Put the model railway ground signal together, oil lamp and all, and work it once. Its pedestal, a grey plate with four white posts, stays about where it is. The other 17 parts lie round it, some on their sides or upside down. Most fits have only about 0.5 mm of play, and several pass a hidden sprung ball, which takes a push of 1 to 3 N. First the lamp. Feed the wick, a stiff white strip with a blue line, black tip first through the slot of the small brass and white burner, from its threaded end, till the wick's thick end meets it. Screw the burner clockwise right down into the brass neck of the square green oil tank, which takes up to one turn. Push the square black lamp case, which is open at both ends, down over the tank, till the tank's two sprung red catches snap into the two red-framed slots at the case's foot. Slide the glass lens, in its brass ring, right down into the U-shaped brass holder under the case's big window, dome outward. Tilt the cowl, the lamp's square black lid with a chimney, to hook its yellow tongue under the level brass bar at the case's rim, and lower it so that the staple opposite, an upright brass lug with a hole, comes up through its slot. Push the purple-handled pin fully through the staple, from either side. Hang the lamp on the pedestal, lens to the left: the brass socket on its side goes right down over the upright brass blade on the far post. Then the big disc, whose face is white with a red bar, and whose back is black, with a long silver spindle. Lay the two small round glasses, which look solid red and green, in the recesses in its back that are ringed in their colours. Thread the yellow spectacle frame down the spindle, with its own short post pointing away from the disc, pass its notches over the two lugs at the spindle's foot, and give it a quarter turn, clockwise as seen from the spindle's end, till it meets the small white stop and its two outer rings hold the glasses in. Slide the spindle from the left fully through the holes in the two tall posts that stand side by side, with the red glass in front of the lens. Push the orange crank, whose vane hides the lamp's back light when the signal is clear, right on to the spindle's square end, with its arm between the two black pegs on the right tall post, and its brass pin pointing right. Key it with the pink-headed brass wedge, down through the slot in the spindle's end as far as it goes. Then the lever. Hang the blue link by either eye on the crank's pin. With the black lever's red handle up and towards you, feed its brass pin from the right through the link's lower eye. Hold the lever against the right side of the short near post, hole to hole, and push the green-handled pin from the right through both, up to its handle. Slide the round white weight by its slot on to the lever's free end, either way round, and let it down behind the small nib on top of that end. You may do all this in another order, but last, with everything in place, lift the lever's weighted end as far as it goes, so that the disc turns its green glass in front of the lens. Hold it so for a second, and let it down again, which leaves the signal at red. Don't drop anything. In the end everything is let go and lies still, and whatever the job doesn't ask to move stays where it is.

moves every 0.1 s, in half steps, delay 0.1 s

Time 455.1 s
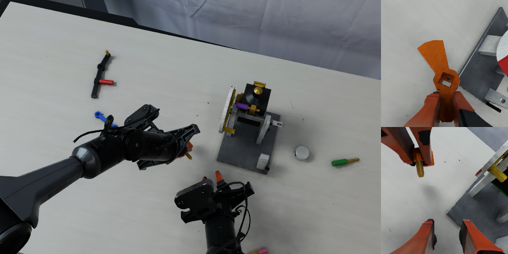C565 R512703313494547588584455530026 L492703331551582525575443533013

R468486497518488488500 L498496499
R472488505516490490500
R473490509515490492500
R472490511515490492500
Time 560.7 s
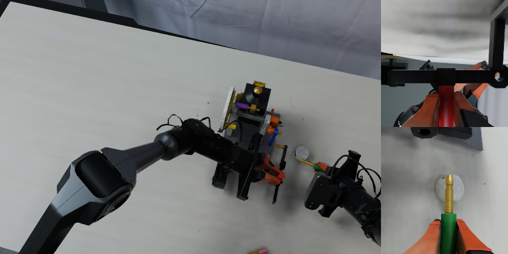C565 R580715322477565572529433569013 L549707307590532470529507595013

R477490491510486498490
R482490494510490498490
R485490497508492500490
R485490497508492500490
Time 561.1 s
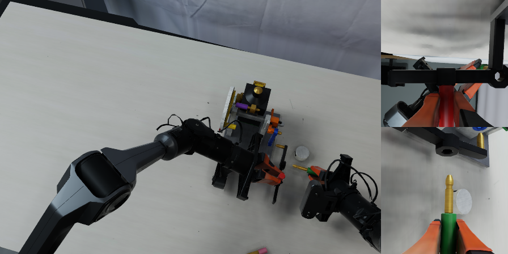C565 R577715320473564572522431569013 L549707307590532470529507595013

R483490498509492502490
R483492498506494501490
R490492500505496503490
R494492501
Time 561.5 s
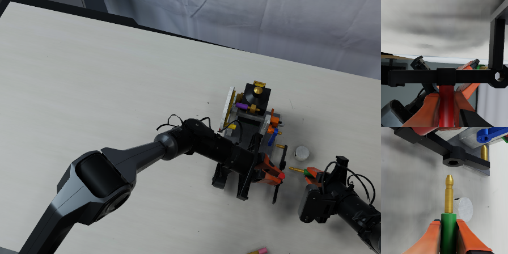C565 R575715320470563572519430569013 L549707307590532470529507595013

R497492503
R497494503
R497494503
R497494503
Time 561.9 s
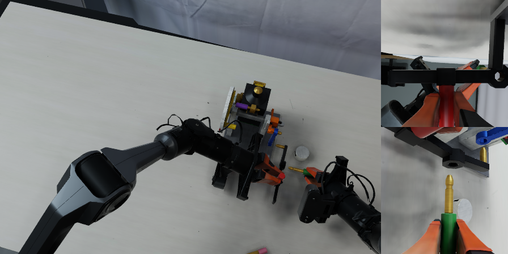C565 R575715320470562573520430568013 L549707307590532470529507595013

R499496502
hold
hold
hold
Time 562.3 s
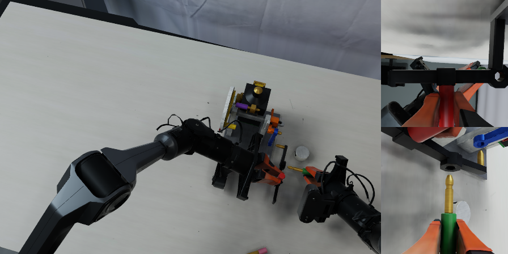C565 R574714320469561573520429568013 L549707307590532470529507595013

hold
L500496500501500504490
L500494500501498506490
L498494500
L495494503
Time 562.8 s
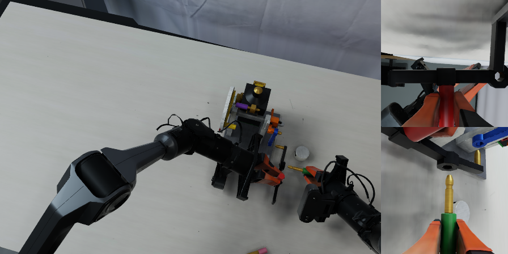C565 R575714320469561573520429568013 L549708307590533470528508596013

L492492502
L492494502
L495492503
L497492505
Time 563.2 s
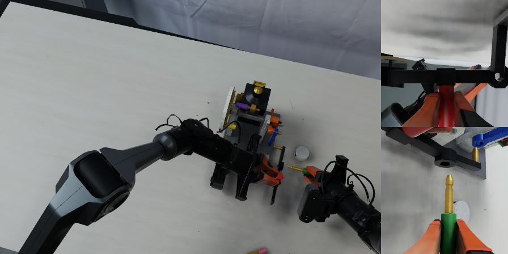C565 R575714320469561573520429568013 L548708307589534471528509596013

L497490505
L499490504
L499490502
L499494502
hold
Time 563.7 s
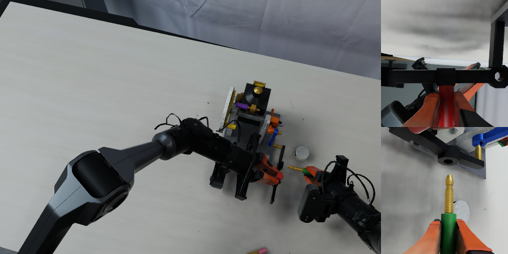C565 R575714320469561573520429568013 L548707307590534471528508596013

hold
hold
hold
hold
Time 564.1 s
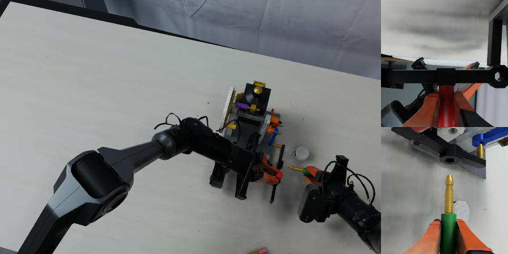C565 R575714320469561573520429568013 L548707307589535471528507596013

hold
L498500500
L494500501500502502490
L493500504
L493498504
L494498501
L494498499
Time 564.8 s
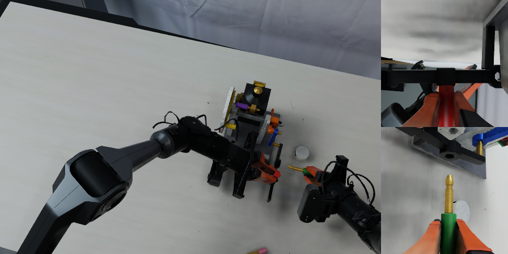C565 R575714320469561573520429568013 L546708309589536472528507596013

L495500497
L495502497
L493500498
L491496498
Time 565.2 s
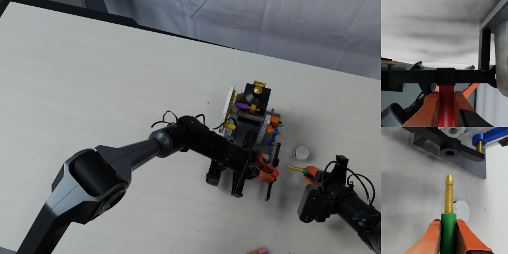C565 R575714320469561573520429568013 L545708309589536472527507596013

L491494496
L491492496
L491494498
L500500500500500500490
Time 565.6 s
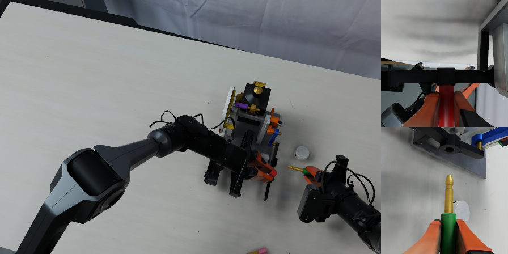C565 R575714320469561573520429568013 L545708309589536472528507596013

L500500500
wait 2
L506500499
L511502495
L515502494
L519502493
L523500494
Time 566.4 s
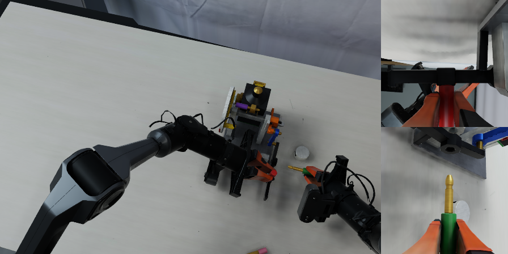C565 R575714320469561573520429568013 L546708310589537473527506596013

L520502491
L517504492
L511506493
L507508496
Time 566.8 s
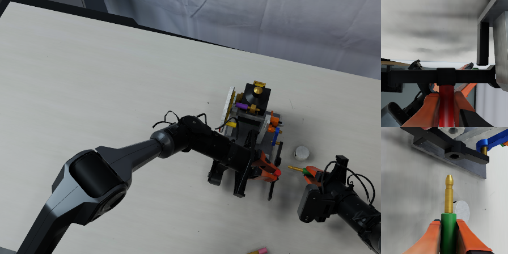C565 R575714320469561573520429568013 L547707309589536473527505596013

L507508494
L507508494
L505506495
L503504497
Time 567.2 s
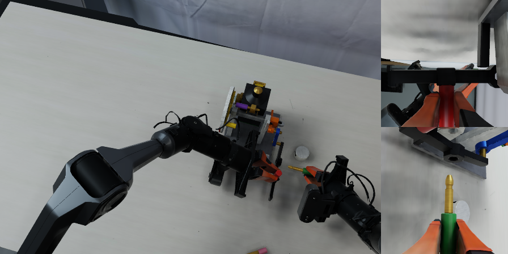C565 R575714320469561573520429568013 L548708309589536473527506596013

hold
hold
hold
hold
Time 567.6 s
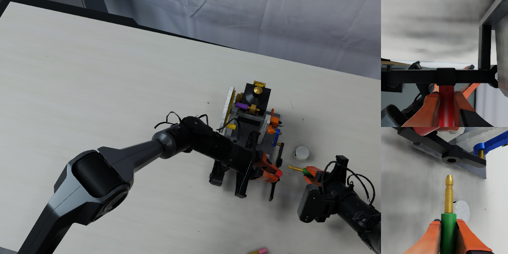C565 R575714320469561573520429568013 L548708309589536473527506596013

L504500493498502500490
L508500490496504499490
L507500488496504499490
L502500489
L495500489
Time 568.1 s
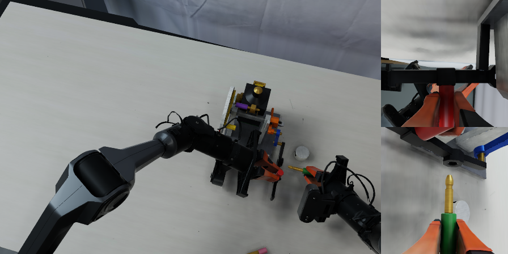C565 R575714320469561573520429568013 L549708309589536473527507596013

L493498489
L492498492
L492498492
L492498492
L492498492
L494498491
L494500491
L497500495
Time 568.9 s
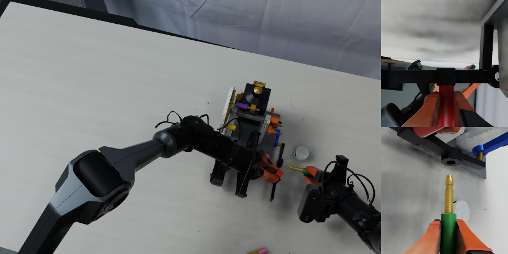C565 R575714320469561573520429568013 L548708308589535471528508596013

hold
hold
hold
hold
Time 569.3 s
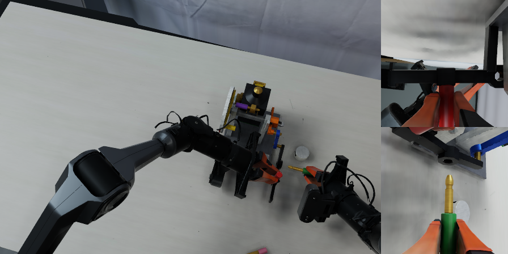C565 R575714320469561573520429568013 L548708308589535470529509595013

L496498501
L495498503
L493498504502498500490
L495494503
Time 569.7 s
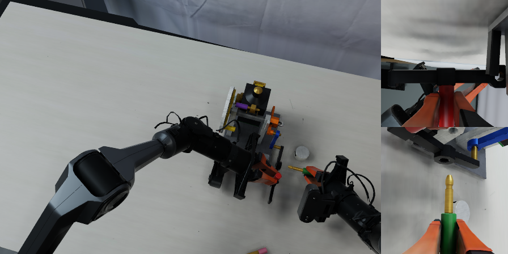C565 R575714320469561573520429568013 L547709307588536469529509595013

L495490505
L498486509
L498484511
L498484511
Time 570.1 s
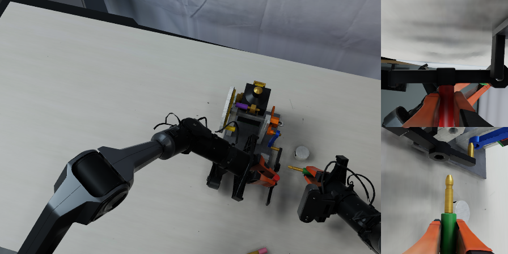C565 R575714320469561573520429568013 L546709307588536469530509595013

L497484511
L497484511
L497484511
L497484511
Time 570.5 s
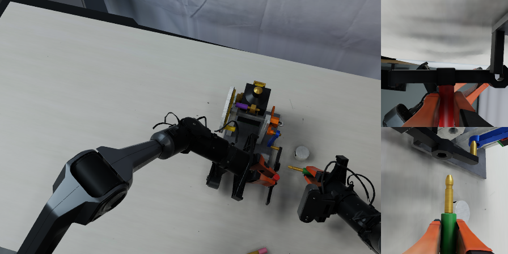C565 R575714320469561573520429568013 L546708307588536469529508595013

L495488512
L491492513
L489494513
L489496515
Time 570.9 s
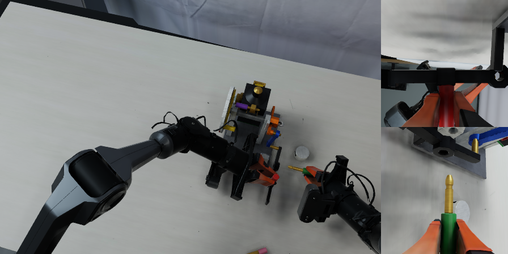C565 R575714320469561573520429568013 L545708307588536469530508595014

L490494517
L492494518
L491492523
L492492525
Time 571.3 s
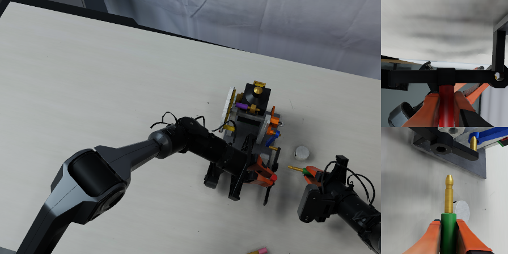C565 R575714320469561573520429568013 L544708307588536469531508595014

L491492523
L494492518
L492494518
L488494519
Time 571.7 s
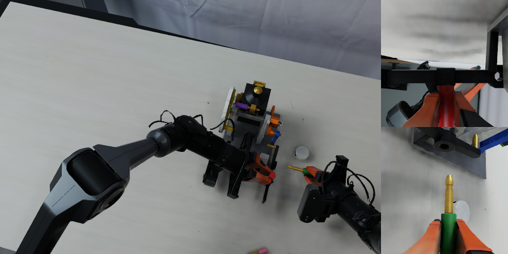C565 R575714320469561573520429568013 L544708308588535469530508595014

L488494519
L490496519
L490496519
L491494521
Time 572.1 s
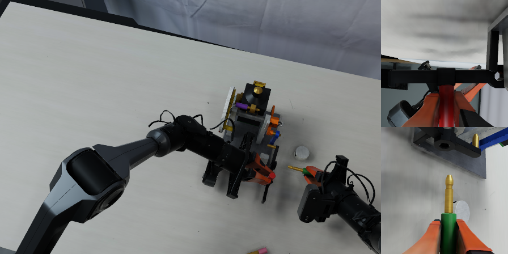C565 R575714320469561573520429568013 L544708307588535468531508595014

L491494521
L491494521
L500500500500500500490
L500500500
hold
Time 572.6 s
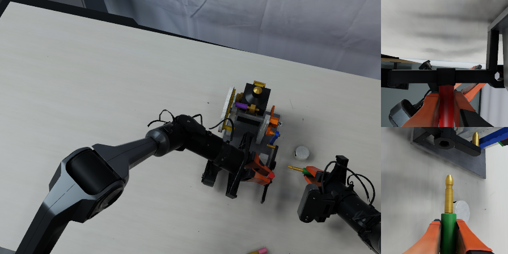C565 R575714320469561573520429568013 L543707308588535468531508595014

hold
L506500499
L512502497
L516502496
L521502495
L527500491
L526504490
L520508489
L518510488
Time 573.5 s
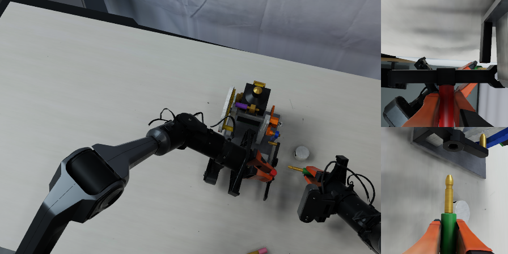C565 R575714320469561573520429568013 L545706309589535470530507595014

L516510488
L516510488
L514510488
L512510489
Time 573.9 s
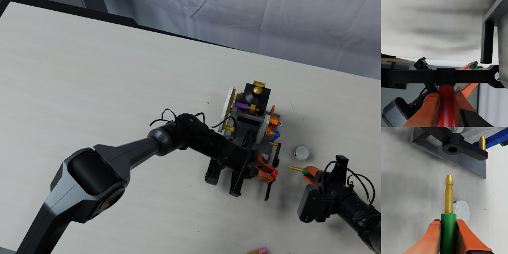C565 R575714320469561573520429568013 L546707308588535469530508595014

L507506494
L504502499
hold
hold
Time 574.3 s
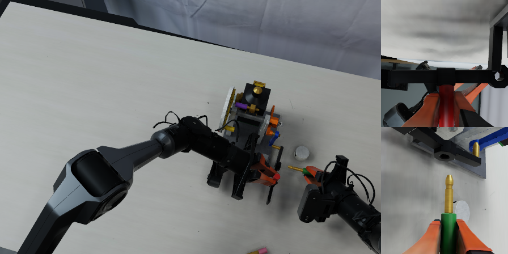C565 R575714320469561573520429568013 L546708307588535469530508595014

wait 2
L506494501496500501490
L515488501495498503490
L507488502
L496494501
L492500500
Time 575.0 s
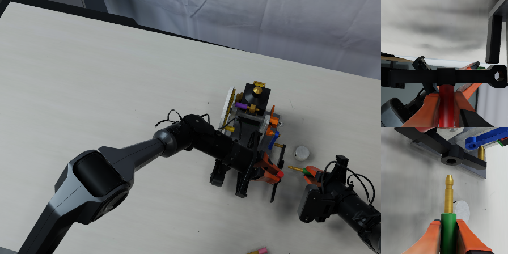C565 R575714320469561573520429568013 L548706307588535469529511595014

L493500498
L493498498
L493498498
L493498498
L493498498
L496498499
L498496499
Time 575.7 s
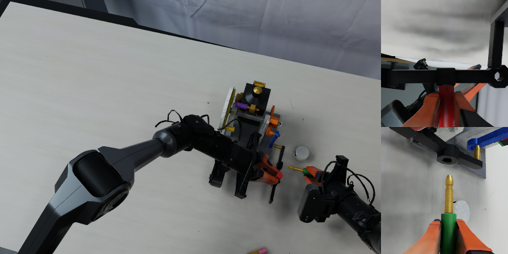C565 R575714320469561573520429568013 L547707307588536469529511595014

L498494500
L498494500
hold
hold
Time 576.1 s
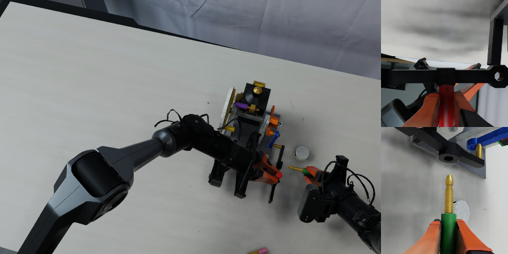C565 R575714320469561573520429568013 L547706307588536469529510595014

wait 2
L498500500
L495500503498502499490
L493498504
L491500506
L495504505
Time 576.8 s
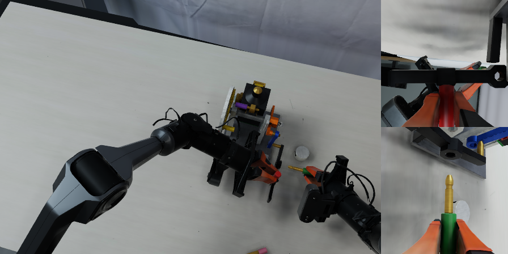C565 R575714320469561573520429568013 L546706308588535468530511595014

L496506501
L496508499
L496508499
L496506499
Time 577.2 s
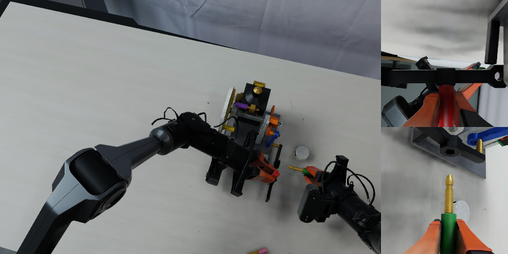C565 R575714320469561573520429568013 L545706308588535467531511594014

L496504501
L497504503
L499502502
L497500505
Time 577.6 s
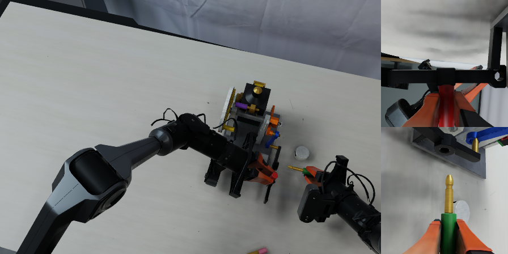C565 R575714320469561573520429568013 L545707307587536467531511594014

L493498506
L492496508
L490496509
L493496512
